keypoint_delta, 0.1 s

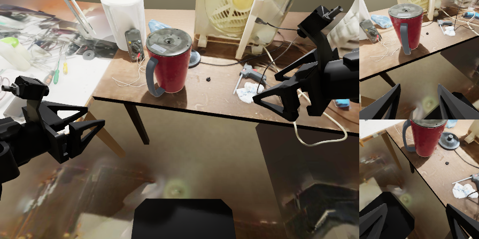R 183 243 219, -49 71 50, 71 0 70, 84. L -190 292 179, 50 49 71, 82 0 -58, 54. Base. Camera 534, 0 86 51, 100 0 0

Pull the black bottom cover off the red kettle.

R500500500497500497503500503 L500500500504500497497500502 B510500500
